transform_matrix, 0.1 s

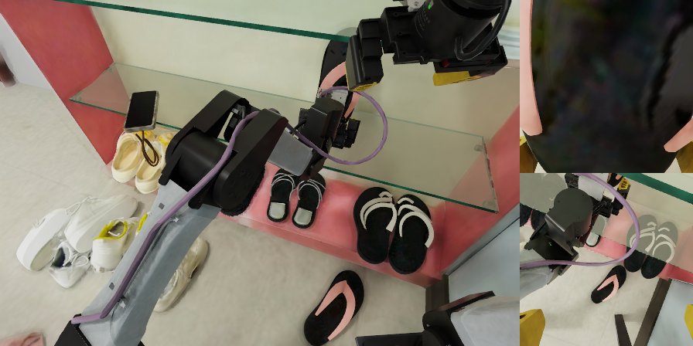R 273 -179 680, 44 -3 -90, -1 -100 3, 94. L 523 -184 417, 87 -41 -26, -43 -90 1, 88. Camera -46 13 887, 65 -1 -76, -5 -100 -3
right matrix: 0.896 -0.013 0.444 0.273 0.000 -1.000 -0.028 -0.179 0.445 0.025 -0.895 0.680; gripper: 0.094
left matrix: 0.236 -0.427 0.873 0.523 -0.105 -0.904 -0.413 -0.184 0.966 0.006 -0.258 0.417; gripper: 0.088

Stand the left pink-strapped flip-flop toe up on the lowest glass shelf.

right matrix: 0.896 -0.013 0.445 0.273 0.000 -1.000 -0.028 -0.180 0.445 0.026 -0.895 0.680
left matrix: 0.160 -0.422 0.892 0.527 -0.031 -0.906 -0.423 -0.187 0.987 0.040 -0.158 0.453; gripper: 0.094
